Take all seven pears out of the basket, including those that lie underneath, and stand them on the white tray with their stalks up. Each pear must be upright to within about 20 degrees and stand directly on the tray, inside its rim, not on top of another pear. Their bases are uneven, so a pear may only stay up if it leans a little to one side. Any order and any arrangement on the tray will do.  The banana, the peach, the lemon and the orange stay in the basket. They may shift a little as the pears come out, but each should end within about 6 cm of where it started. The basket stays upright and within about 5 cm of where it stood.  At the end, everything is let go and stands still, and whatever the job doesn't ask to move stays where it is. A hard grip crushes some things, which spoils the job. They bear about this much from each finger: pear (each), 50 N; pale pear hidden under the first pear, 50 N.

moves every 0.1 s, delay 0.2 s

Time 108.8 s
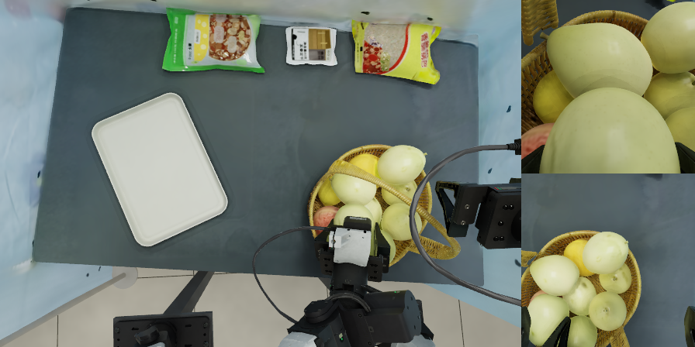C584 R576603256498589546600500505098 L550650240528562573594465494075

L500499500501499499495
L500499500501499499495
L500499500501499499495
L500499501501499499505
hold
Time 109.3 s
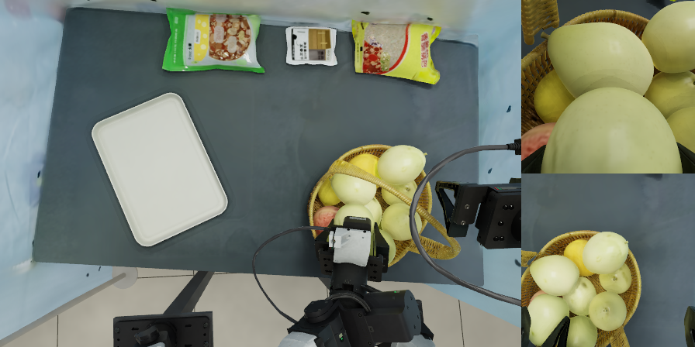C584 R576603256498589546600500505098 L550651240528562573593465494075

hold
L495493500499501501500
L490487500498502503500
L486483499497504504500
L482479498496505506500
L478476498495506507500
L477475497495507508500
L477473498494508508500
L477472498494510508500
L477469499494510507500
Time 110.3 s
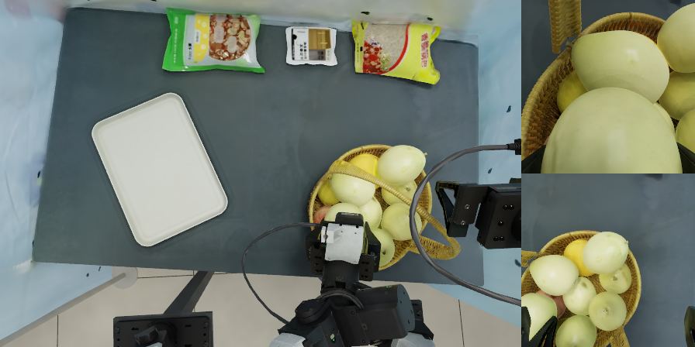C584 R576603256498589546600500505098 L543648240525568569596472493075

L478467499494511507500
L475466501493512508500
L472467502492513509500
L465470504490515511500
L460473505489517513500
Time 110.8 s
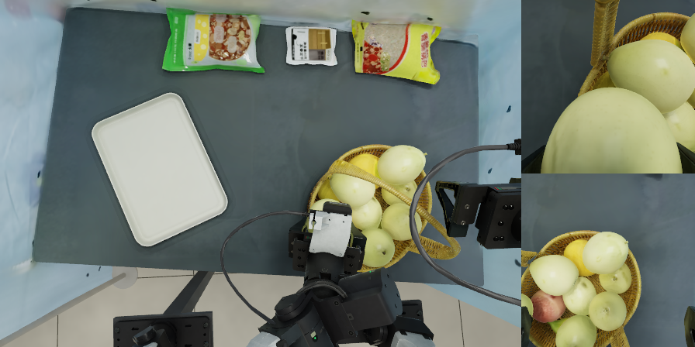C584 R576603256498589546600500505098 L532642244521577560598482488075

L471477500491515510500
L470482500491516510500
L469486501490518510500
L470486502490517509500
L466487507490517509500
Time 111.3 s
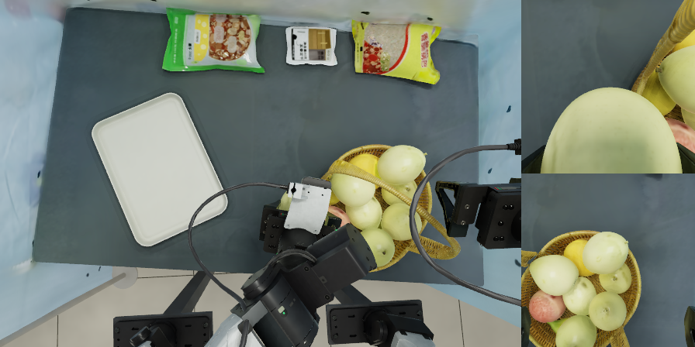C584 R576603256498589546600500505098 L520641248515586549598494480075

L468491507489519509500
L469495506489519509500
L468500506488519510500
L468504504486520511500
L469504504486519510500
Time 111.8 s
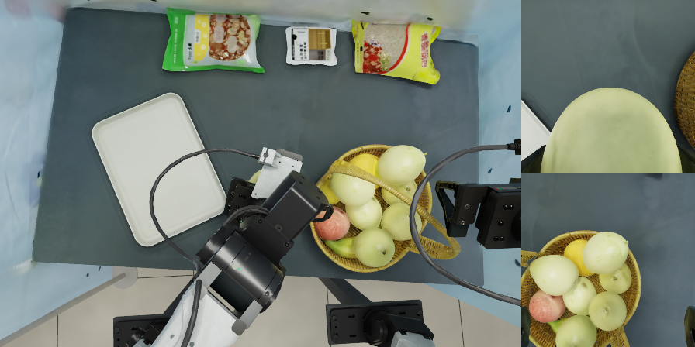C584 R576603256498589546600500505098 L504641257508592538595505468075

L466503504486519510500
L465503503486520509500
L466502502486520509500
L465502502486520508500
L464502502485520508500
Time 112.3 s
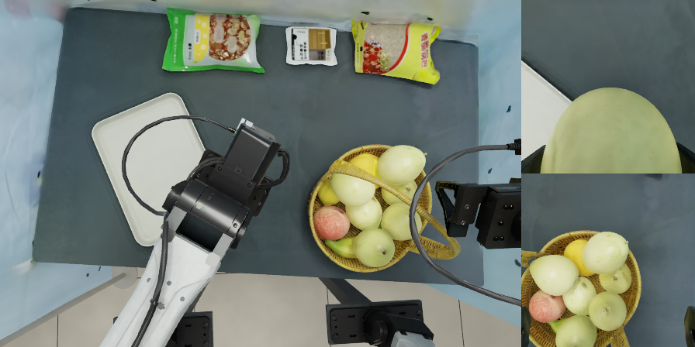C584 R576603256498589546600500505098 L488645265498597526588514455075

L463501502485519508500
L463502502485519508500
L463502500485519508500
L461503499484519508500
L472500494487516506500
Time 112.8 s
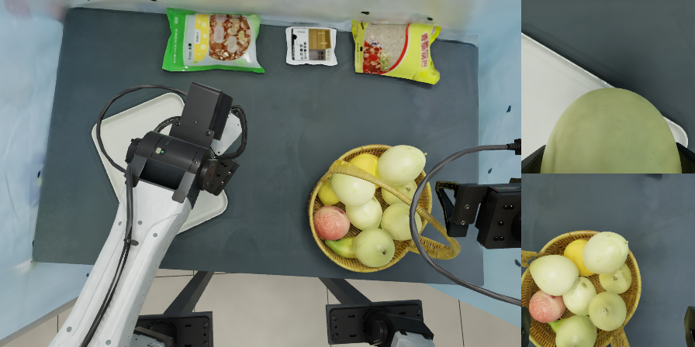C584 R576603256498589546600500505098 L475648272492598517579517441075

L470500495487515506500
L468500495486516507500
L462501499485517508500
L468500495487513507500
L467501492486514507500
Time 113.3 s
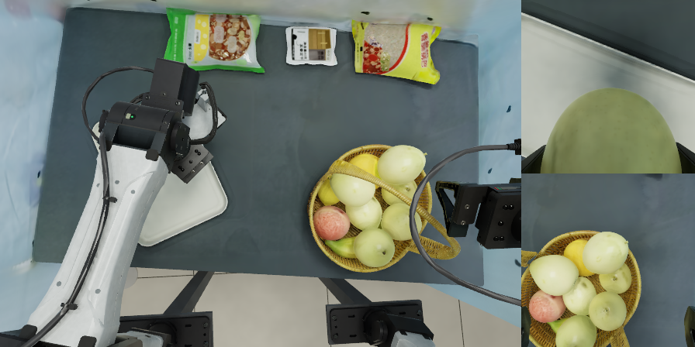C584 R576603256498589546600500505098 L460652278483598509568518429075

L466500493485515507500
L461501497484516508500
L468500493486513506500
L467501491485513507500
L466500492484515507500
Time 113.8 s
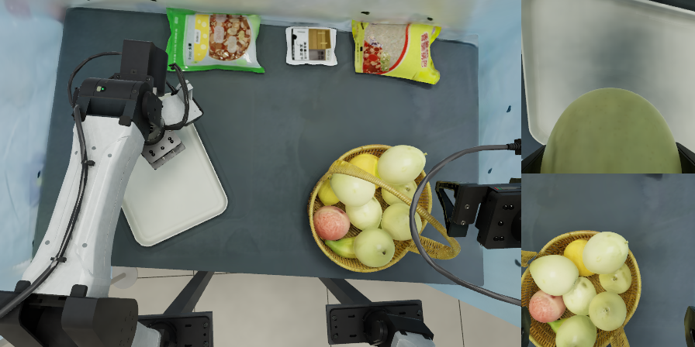C584 R576603256498589546600500505098 L447655283475597504559518421075

L464500496484515507500
L458502496483515508500
L459502493483515508500
L469499489484513506500
L475498488485512505500
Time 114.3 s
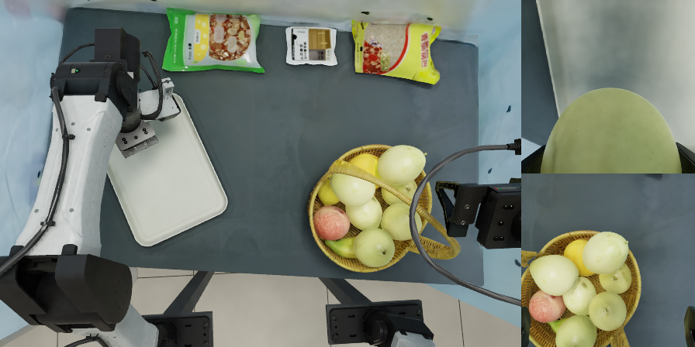C584 R576603256498589546600500505098 L432659288465594499545516412075

L480497489486511504500
L482498489487510503500
L483499488487509502500
L485499487488507502500
L488499488489506502500
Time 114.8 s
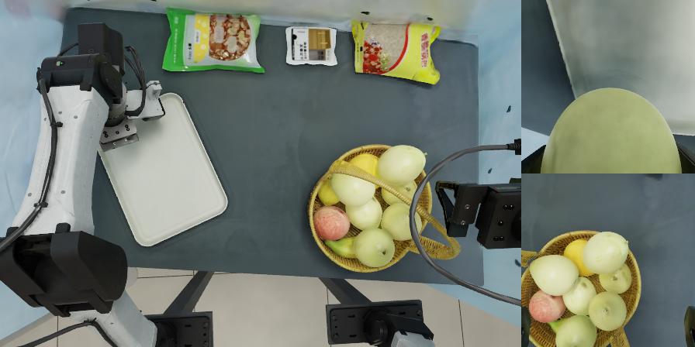C584 R576603256498589546600500505098 L425661289460592497537513408075

L492497488490505501500
L494498489491505500500
L494499489492504500500
L493501489492504500500
L493502489492504500500
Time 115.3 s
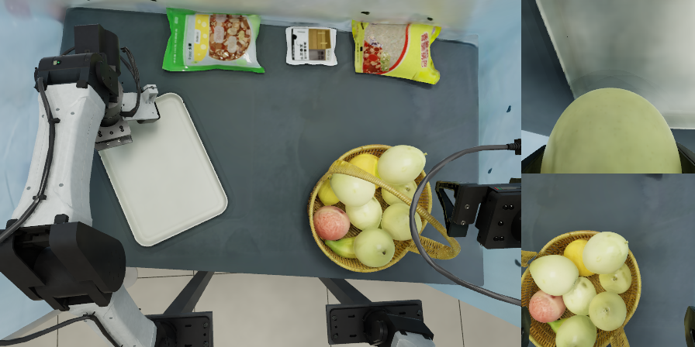C584 R576603256498589546600500505098 L422662290458591495533511406075

L495502488491503500500
L497501486491503500500
L498500486491503500500
L498497486492502500500
L498497486492502499500
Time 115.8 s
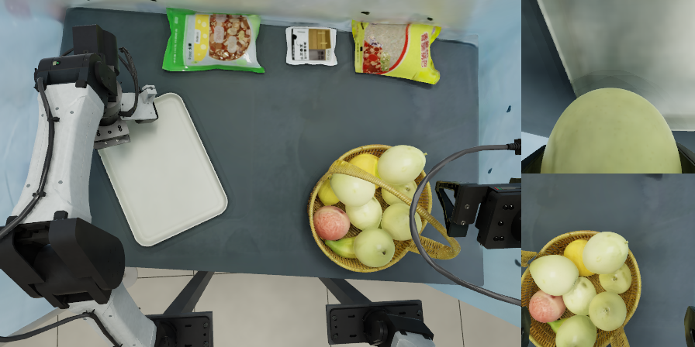C584 R576603256498589546600500505098 L421663290457590496532511406075

L499497486492502499500
L499497487493501499500
L500498489494501499500
L501498492496500500500
L501499495
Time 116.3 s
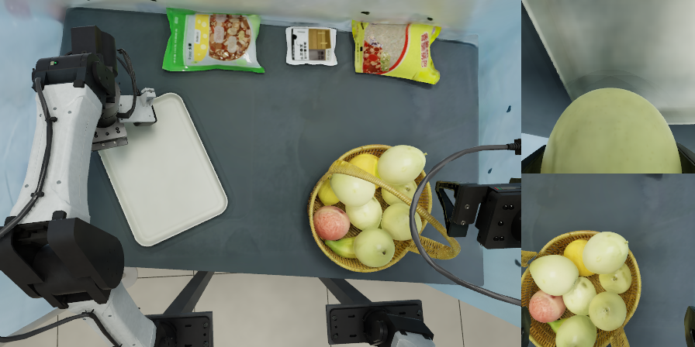C584 R576603256498589546600500505098 L420663288458590492530506405075

L501500497
hold
hold
hold
hold
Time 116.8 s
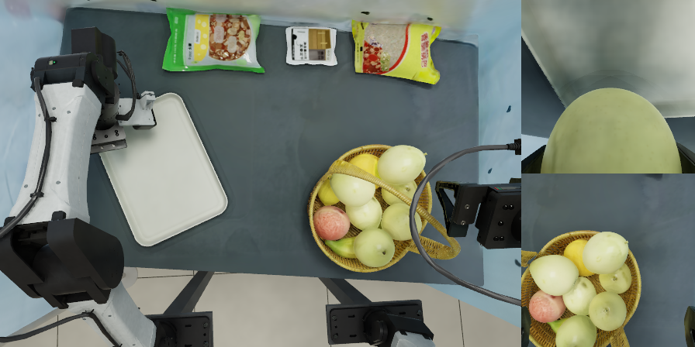C584 R576603256498589546600500505098 L420663287457590490530504405075

L501503501
L502506501
L502507501
L502510501
L501512501
L501513501
L501515500
L502516500
L501515501
L501512502
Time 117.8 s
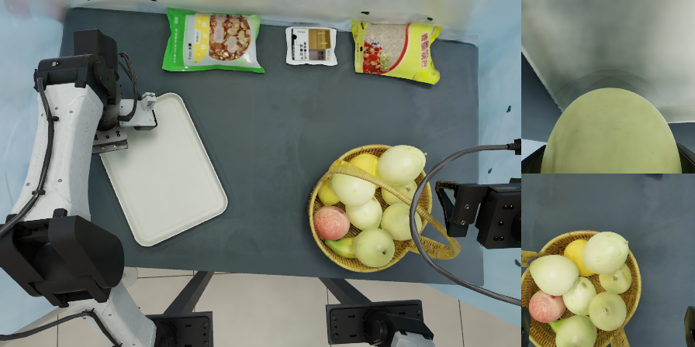C584 R576603256498589546600500505098 L421665286458590489530503405075

L501509502
L501508501
L501508500
L501506500
L501503501
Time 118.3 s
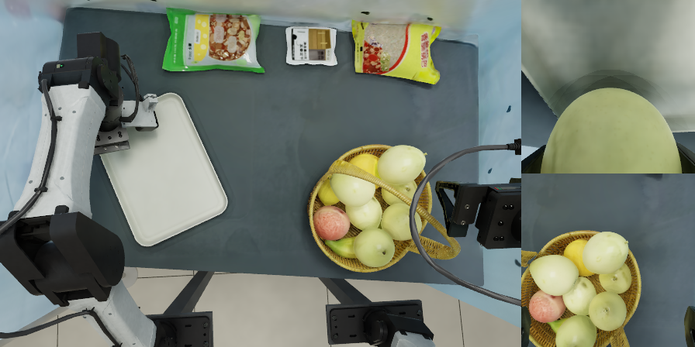C584 R576603256498589546600500505098 L420667286457590489530503405075

hold
hold
hold
L501500501501500499515
L501501501501500499515
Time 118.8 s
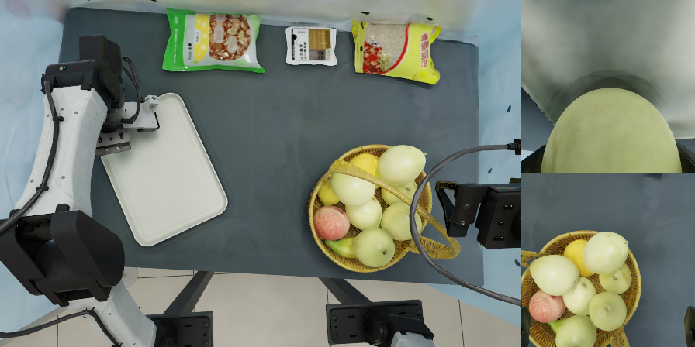C584 R576603256498589546600500505098 L420668286457590489531504405077

L501501500500500499510
L502501498
L502500498
L502500498
L504492499
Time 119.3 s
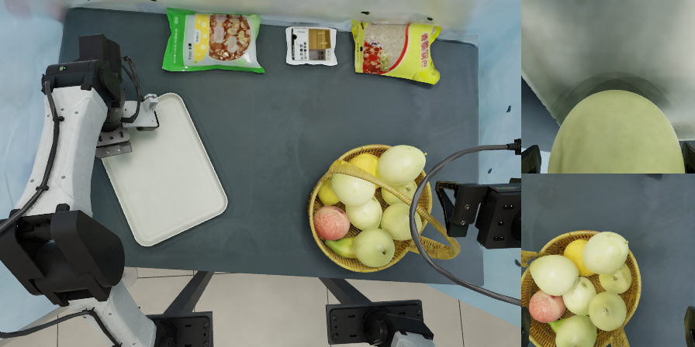C584 R576603256498589546600500505098 L420668287457590490531505405089

L507485499
L509480500
L512477501
L513478499500500498500
L514480496500499498500
L515481495501498498500
L517479496502497497500
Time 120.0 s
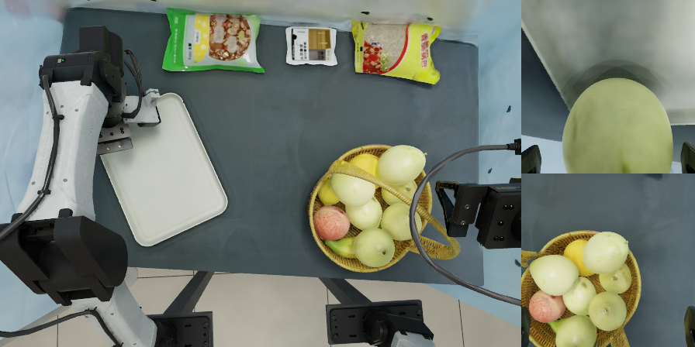C584 R576603256498589546600500505098 L423663288457590490531505405089

L521475498504496496500
L524473497506496496500
L531471494507494494500
L536469491508492493500
L542470486509490492500
